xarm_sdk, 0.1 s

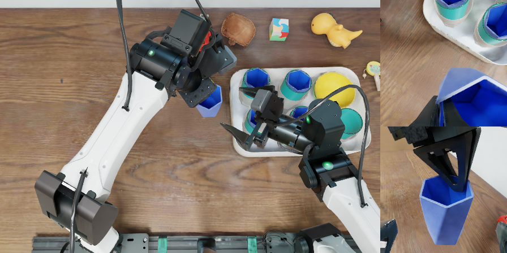R 292 -53 266, 50 84 -21, 87 -48 13, 87. L 352 16 257, 27 -36 -89, -83 -56 -3, 5. Camera 35 51 906, 32 -1 -95, -1 -100 1
right.set_servo_cartesian([292.4, -53.4, 265.8, 149.1, -75.7, 91.2])
right.set_gripper_position(803)
left.set_servo_cartesian([351.7, 16.0, 257.3, -178.3, -26.8, -57.0])
left.set_gripper_position(51)

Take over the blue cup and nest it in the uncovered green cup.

right.set_servo_cartesian([298.8, -44.2, 264.4, 146.8, -76.1, 94.2])
right.set_gripper_position(804)
left.set_servo_cartesian([350.9, 15.8, 255.3, -178.4, -26.6, -57.0])
left.set_gripper_position(0)
